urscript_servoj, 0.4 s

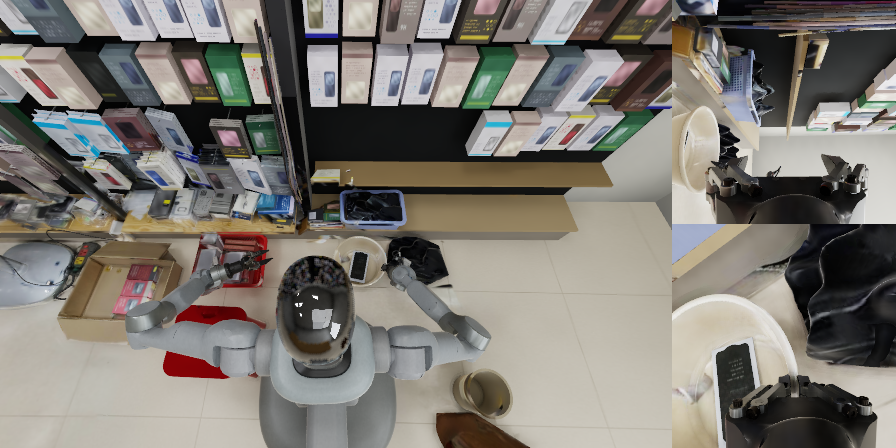R joints -44 40 -20 87 107 -16 33, 473 -274 98, 47 15 -87, -37 -86 -34, 6. L joints 31 -19 45 -73 -118 36 68, 422 263 364, 42 -91 -1, 0 -1 100, 88. Camera -91 -33 1587, 48 1 -88, 2 -100 0
servoj([-0.7609, 0.6972, -0.3420, 1.5176, 1.8636, -0.2869, 0.5786]) # right
rq_move(238) # right
servoj([0.5423, -0.3250, 0.7909, -1.2693, -2.0644, 0.6271, 1.1913]) # left
rq_move(24) # left

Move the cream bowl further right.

servoj([-0.7800, 0.7194, -0.3179, 1.4877, 1.8302, -0.2990, 0.5591]) # right
rq_move(164) # right
rq_move(22) # left
